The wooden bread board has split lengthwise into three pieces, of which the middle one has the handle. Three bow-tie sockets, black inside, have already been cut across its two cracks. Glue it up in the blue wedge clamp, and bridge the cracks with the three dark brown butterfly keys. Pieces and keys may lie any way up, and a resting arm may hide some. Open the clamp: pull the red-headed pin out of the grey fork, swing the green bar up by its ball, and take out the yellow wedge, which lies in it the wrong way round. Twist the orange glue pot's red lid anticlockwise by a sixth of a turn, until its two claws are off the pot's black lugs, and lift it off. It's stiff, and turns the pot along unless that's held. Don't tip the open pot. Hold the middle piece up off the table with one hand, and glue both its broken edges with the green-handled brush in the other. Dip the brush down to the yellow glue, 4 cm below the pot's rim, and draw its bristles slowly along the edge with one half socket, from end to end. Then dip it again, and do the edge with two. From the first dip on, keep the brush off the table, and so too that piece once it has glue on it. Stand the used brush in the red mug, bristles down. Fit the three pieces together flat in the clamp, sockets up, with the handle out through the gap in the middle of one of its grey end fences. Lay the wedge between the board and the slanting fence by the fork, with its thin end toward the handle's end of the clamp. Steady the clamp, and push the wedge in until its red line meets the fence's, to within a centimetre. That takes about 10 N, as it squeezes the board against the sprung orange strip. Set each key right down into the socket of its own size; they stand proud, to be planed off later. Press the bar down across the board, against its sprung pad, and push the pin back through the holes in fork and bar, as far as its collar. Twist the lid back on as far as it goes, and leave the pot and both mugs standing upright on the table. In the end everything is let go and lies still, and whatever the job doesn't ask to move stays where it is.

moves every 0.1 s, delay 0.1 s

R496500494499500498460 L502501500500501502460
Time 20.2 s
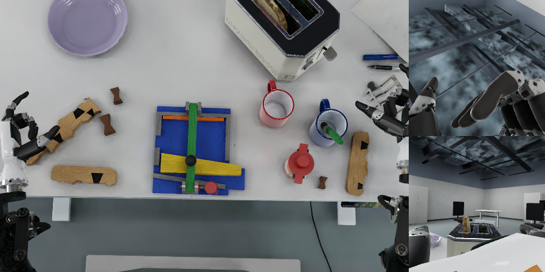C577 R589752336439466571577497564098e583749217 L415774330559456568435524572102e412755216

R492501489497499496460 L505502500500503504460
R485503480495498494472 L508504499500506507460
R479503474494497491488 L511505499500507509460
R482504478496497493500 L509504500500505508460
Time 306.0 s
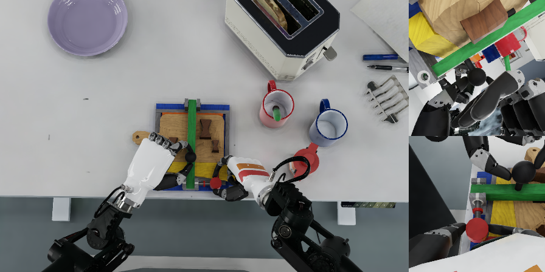C577 R506800294421560491496509599025e583748225 L493790307594532514505448585024e414754230

R493499499 L500503499
R493499499 L500503499
R492499499 L500502499
R492499498 L500502499
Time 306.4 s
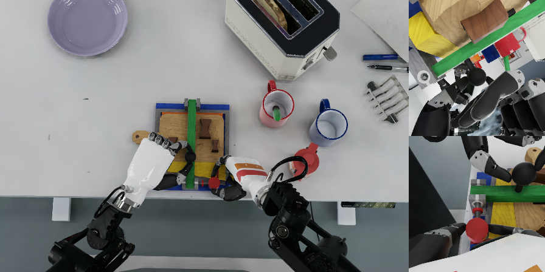C577 R506800294421561491496509600025e582748226 L493790307594532515504448585024e415755228

R492499498 L501503499
R493499498 L502503498
R494499497 L502502498
R494499497 L502502498
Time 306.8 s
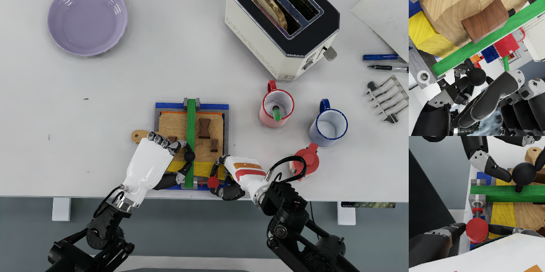C577 R505800294421561492496509600025e581748226 L493790307594532515504448585024e415755228

R494499497 L502503498
R494499497 L502503498
R494499497 L502502498
R494499497 L502502498
R494499497 L502503498
R494498498 L502504497
R495497498 L501505497
R494497498 L501506497
R493497498 L500507496
R492497498 L500507496
R490497498 L500507496
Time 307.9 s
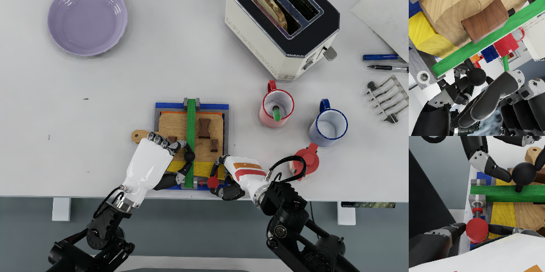C577 R505800294422561492496509600025e581748226 L493790307594531516503447585024e415755228

R489497498 L501507496
R488497498 L501507496
R488497498 L501507496
R488497498 L502507495
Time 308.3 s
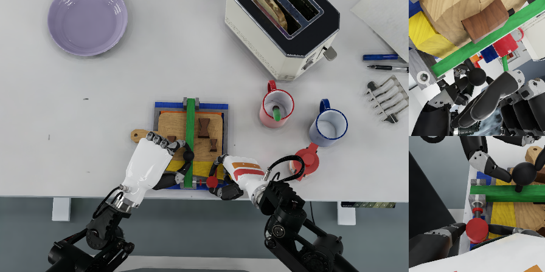C577 R504800294422562492497509600025e580749227 L492790308594531516503447585024e415755228

R489497497 L503507495
R490497497 L503507495
R490497497 L503507495
R490497497 L503507495
R490497497 L503507495
R490497497 L503507495
R490497497 L503507495
R490497497 L503507495
R490497497 L503507494
R490496497 L503507494
R490495497 L503507495
R490495497 L503507495
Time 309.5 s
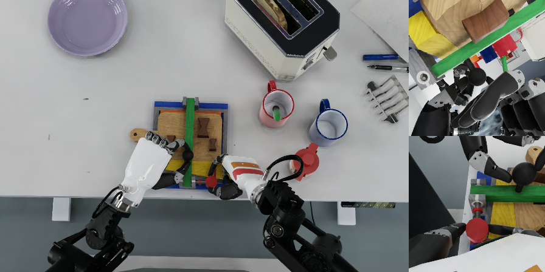C577 R504800295422562492497509600025e580749227 L492790308594531516503447585024e415755228

R490494497 L503507494
R490494497 L503507494
R490494497 L503507495
R490494497 L503507495
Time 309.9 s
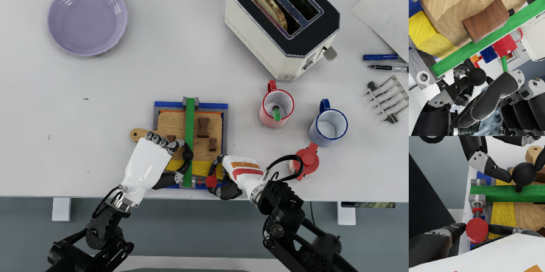C577 R504800295422562492497509600025e580749227 L492790308594531516503447585024e415755228

R490494497500498502490 L503507494
R490494497500498502490 L503507494
R490495497501498503490 L503507495
R491495497501499503490 L503507495
R494497497 L503507494
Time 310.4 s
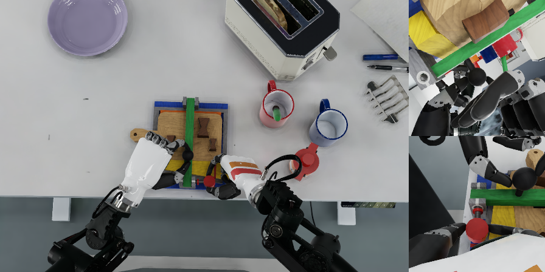C577 R503799295422562492497509600025e580749227 L492790308594531516503447585024e415755228

R494497497 L503507494
R495497497 L503507495
R494497498 L503507495
R494497498 L503507495
R493497498 L503507495
R492497498 L503507495
R492497498 L503507495
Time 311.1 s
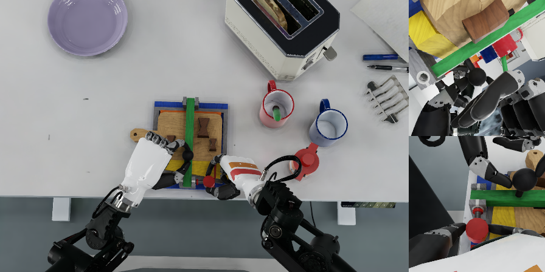C577 R503799295421561492497509600025e579749227 L492790308594531516503447585024e415755228

R492497498 L503507495
R493497498 L503507495
R494497498 L503507495
R494497498 L503507495
R494497498 L503507495
R494497498 L503507495
R494497498 L503507495
R494497498 L503507495
R494497498 L503507495
R495498498 L503505496
R495498499 L502504497
R496498499 L501503498
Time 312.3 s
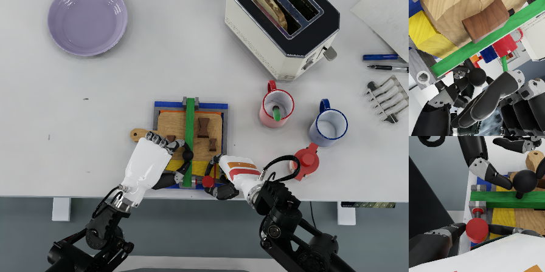C577 R502799295422561492497509600025e579749227 L492790308594531516503447585023e415755229

R497499499 L501502499
R497499499500499501524 L501502499499501501525
R497499499500499501524 L501502499499501501525
R497498499500499501517 L501502499499501501516
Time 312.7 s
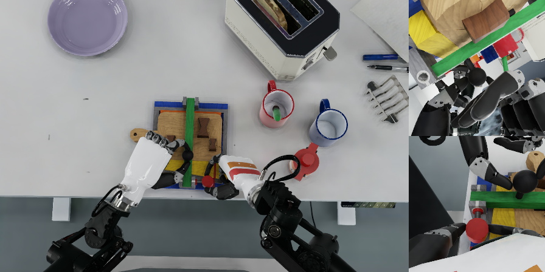C577 R501799294421561491496509600030e579749227 L492791308594532515504448585030e414754229

R501500501500500500506 L500499500501500500506
R502500501
R502501501
R502501501
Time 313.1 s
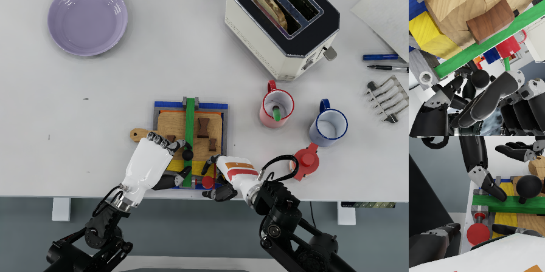C577 R501799294421560491495509599038e579749227 L492791307593533514505448585038e414754229

R503496501 L494498500
R504491501 L489496499
R505485501 L483493498499500500500
R505484500 L482492497
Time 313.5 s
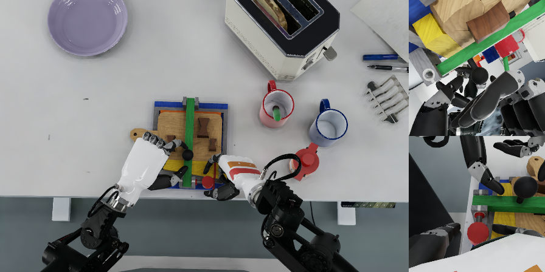C577 R502796294421560491495509599038e580748228 L489790307593533514505449586038e412754227

R505486501 L483492498e491499487
R504489500 L487494499500500499500e495501487
R503492500 L490496500
R506491499501498501500 L488493500498501499500
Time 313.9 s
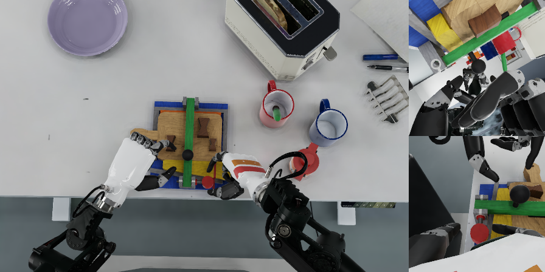C577 R504791294421560491495509599038e582747228 L483788306594532514505449586038e408753224

R510489498501498502500 L484489499497502499500
R507493499 L488492500e494498492
R502498499 L497498500e502502494
hold
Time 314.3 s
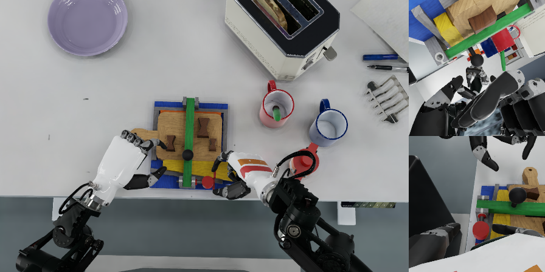C577 R506788294420559490494508599039e585745227 L479785306594532511506451587038e404752222

hold
hold
hold
hold
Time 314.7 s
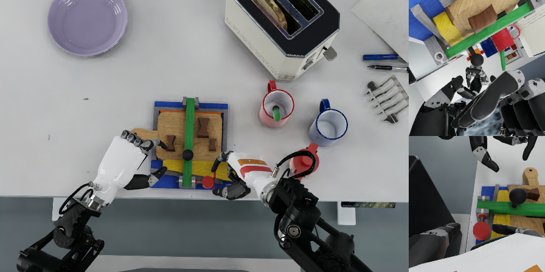C577 R506788294420559490493508599039e585745227 L479785306594532511506452587038e404752222

hold
hold
hold
hold
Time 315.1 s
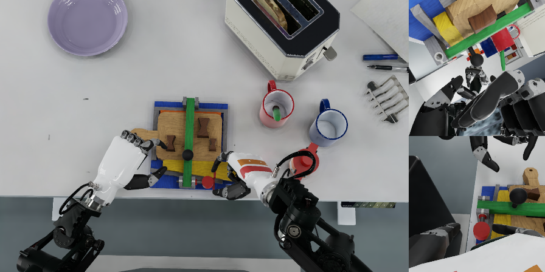C577 R506788294420559490493508599039e585745227 L479785306594532511506451587038e404752222

hold
hold
hold
hold
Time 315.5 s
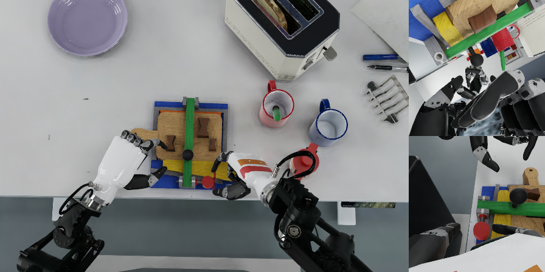C577 R506788294420559490493508599039e585745227 L479785306594532511506451587038e404752222

done
